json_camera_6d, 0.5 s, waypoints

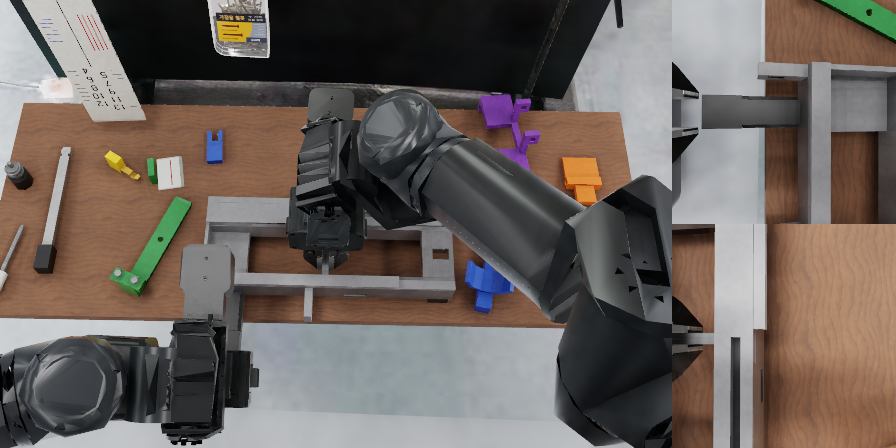R -12 36 872, -2 42 91, 100 3 1, 8. L -124 168 828, 0 16 99, 100 3 0, 22. Camera 936, 0 -42 -91
{"right": {"position": [-0.012, 0.036, 0.872], "rotation": [0.022, -0.906, 0.423, 1.000, 0.029, 0.010], "gripper": 0.008}, "left": {"position": [-0.124, 0.168, 0.828], "rotation": [0.026, -0.987, 0.158, 1.000, 0.025, -0.004], "gripper": 0.022}}

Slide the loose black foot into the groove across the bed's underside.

{"right": {"position": [-0.012, 0.036, 0.872], "rotation": [0.021, -0.906, 0.423, 1.000, 0.028, 0.011], "gripper": 0.000}, "left": {"position": [-0.125, 0.165, 0.831], "rotation": [0.027, -0.987, 0.158, 1.000, 0.026, -0.004], "gripper": 0.000}}
